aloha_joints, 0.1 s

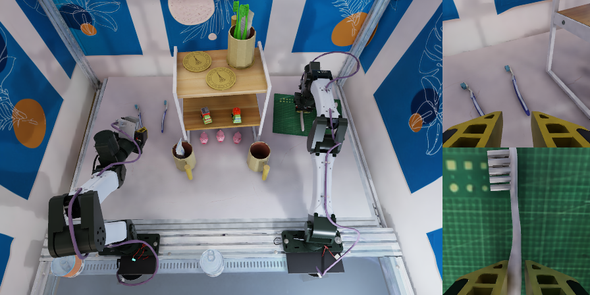R joints -6 157 152 -74 0 2, 554 -366 30, 18 -2 -98, -14 -99 0, 10. L joints 8 73 26 30 24 12, 375 289 167, 91 -29 -30, -32 -94 -8, 20. Camera -164 -7 960, 50 0 -87, -2 -100 -1
[0.139, 1.281, 0.446, 0.522, 0.418, 0.201, 0.22, -0.101, 2.737, 2.652, -1.295, 0.005, 0.042, 0.10]

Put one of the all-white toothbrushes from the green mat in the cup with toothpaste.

[0.139, 1.281, 0.446, 0.522, 0.418, 0.201, 0.23, -0.102, 2.680, 2.617, -1.311, -0.016, 0.027, 0.00]
